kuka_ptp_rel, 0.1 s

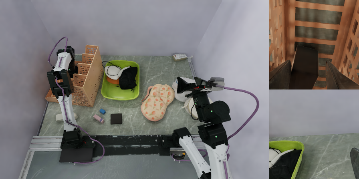R joints 14 23 55 -21 6 10, 191 -270 430, 97 13 20, 18 -96 -20, 90. L joints 9 139 124 -73 -16 -78, 468 398 55, 0 28 -96, 100 -3 -1, 38. Camera -188 1 957, 52 -4 -85, -2 -100 4

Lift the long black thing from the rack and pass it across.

R: GRIP(90.0)
L: PTP_REL {A1 0.23, A2 -0.10, A3 -0.23, A4 0.60, A5 0.95, A6 0.69}
L: GRIP(38.4)
